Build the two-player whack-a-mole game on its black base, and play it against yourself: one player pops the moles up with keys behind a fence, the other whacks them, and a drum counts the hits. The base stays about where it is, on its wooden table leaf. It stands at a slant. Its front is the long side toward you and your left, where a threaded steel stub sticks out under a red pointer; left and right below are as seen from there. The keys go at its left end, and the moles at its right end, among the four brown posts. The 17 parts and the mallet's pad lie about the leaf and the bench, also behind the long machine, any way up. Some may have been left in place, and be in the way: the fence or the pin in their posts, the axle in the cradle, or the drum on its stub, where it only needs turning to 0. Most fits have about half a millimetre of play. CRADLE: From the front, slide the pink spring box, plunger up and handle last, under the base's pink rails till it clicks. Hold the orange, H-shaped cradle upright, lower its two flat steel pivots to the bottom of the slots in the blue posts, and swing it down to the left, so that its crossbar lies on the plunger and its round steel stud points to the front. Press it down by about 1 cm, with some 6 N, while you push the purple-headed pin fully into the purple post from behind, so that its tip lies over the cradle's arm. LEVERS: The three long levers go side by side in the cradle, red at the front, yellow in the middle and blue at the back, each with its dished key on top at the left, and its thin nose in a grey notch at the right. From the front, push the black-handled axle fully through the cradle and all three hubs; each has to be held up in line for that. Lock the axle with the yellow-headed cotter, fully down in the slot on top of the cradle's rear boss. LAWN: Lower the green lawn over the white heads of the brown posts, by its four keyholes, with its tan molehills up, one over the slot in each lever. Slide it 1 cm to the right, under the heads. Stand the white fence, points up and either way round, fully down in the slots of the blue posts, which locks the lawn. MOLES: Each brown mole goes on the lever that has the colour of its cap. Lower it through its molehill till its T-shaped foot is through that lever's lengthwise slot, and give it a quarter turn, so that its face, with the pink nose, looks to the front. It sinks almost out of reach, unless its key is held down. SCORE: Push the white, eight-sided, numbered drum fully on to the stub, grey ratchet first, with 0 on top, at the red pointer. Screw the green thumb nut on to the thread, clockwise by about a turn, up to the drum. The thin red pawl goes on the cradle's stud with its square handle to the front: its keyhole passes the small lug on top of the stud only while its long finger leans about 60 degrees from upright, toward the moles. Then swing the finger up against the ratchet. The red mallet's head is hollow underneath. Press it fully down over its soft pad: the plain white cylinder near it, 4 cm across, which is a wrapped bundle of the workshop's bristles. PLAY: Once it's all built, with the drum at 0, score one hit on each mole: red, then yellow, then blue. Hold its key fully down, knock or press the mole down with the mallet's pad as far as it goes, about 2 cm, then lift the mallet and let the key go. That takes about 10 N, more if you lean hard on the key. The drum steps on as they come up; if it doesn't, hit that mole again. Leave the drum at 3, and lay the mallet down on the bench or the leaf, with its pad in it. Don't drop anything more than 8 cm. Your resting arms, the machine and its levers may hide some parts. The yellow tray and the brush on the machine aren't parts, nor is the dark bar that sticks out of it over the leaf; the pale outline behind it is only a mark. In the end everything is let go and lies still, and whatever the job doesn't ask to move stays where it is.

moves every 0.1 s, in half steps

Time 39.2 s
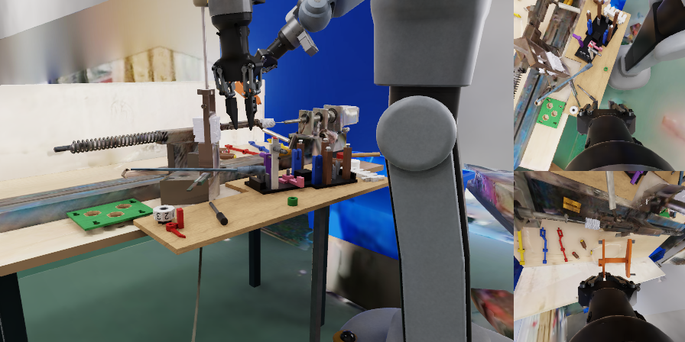C514 R489506573429566523446469422007e609409595 L489521434507599510587498451031e507376377

R530474476502486508494 L461512469500494507500
R533474474503484510494 L459512473497496506500
R543464466505478513494 L449518467492494507500
R547470466503480510494 L448522466492494507500
